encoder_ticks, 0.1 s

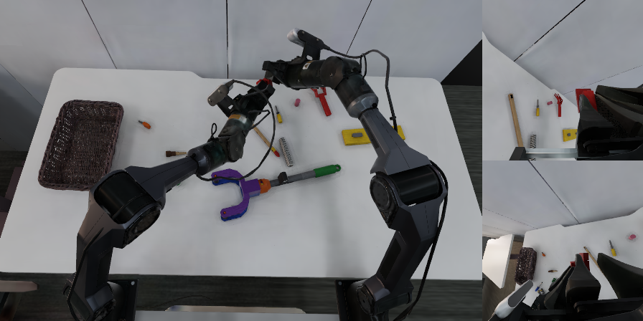R joints 16 115 -105 23 43 10, 520 -95 263, 53 48 -70, 8 -85 -52, 32. L joints -43 121 -82 -41 -30 -27, 493 -56 246, 90 -39 -20, -3 -53 85, 17. Camera -9 15 903, 41 -3 -91, -1 -100 3
2230,3360,850,2306,2542,2157,32,1555,3430,1113,1587,1703,1746,17

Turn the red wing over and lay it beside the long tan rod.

2232,3372,841,2313,2535,2158,32,1555,3430,1113,1587,1703,1746,0
